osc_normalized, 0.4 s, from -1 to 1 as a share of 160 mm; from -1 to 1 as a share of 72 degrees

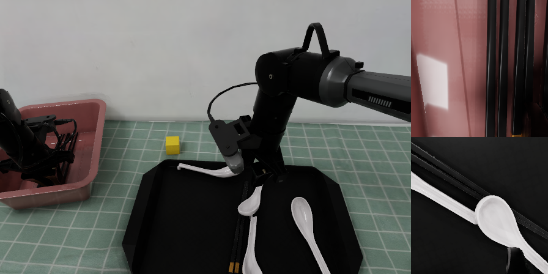R 392 -57 104, 6 10 -99, 94 33 9, 41. L 443 366 25, 14 -9 -99, 9 -99 11, 18. Camera 8 30 529, 75 0 -66, -1 -100 -1

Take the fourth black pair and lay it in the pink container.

[0.061, -0.060, -0.045, -0.095, -0.042, 0.205, 0.11, 0.007, 0.000, 0.018, 0.001, -0.008, 0.001, 0.63]
